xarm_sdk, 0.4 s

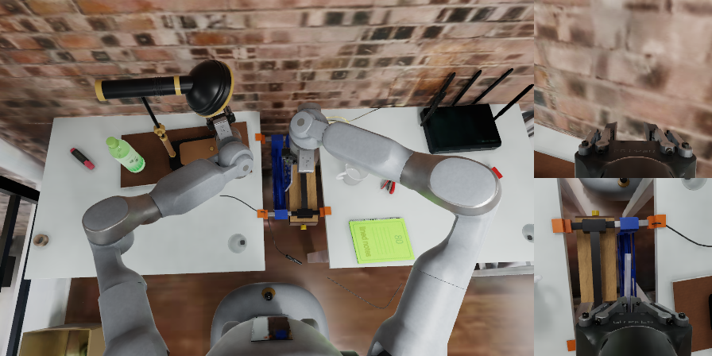R 538 -89 147, 7 9 -99, 7 99 10, 6. L 758 159 165, 86 26 -44, 32 -95 6, 41. Camera 168 5 1148, 31 -1 -95, -4 -100 0
right.set_servo_cartesian([538.5, -89.2, 147.2, 174.5, 3.6, 175.9])
right.set_gripper_position(51)
left.set_servo_cartesian([757.5, 158.7, 165.3, 172.5, -64.0, 25.4])
left.set_gripper_position(342)

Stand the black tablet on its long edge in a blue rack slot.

right.set_servo_cartesian([530.2, -77.0, 131.0, 177.9, 1.1, 178.5])
right.set_gripper_position(0)
left.set_servo_cartesian([757.5, 158.5, 165.6, 172.5, -64.0, 25.5])
left.set_gripper_position(349)
